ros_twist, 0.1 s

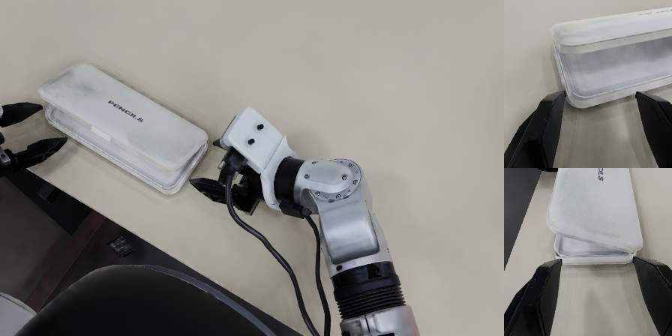R 261 159 44, -12 88 -46, 99 7 -13, 52. L 198 364 31, 84 -30 -45, -32 -95 3, 52. Camera 72 -17 669, 31 19 -93, 53 -85 0

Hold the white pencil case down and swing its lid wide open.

right_twist: {linear: {x: -0.009, y: 0.005, z: -0.007}, angular: {x: 0.06, y: -0.20, z: -0.10}}
right_gripper: {position: 0.051}
left_twist: {linear: {x: 0.008, y: -0.011, z: 0.008}, angular: {x: -0.02, y: -0.05, z: 0.07}}
left_gripper: {position: 0.051}
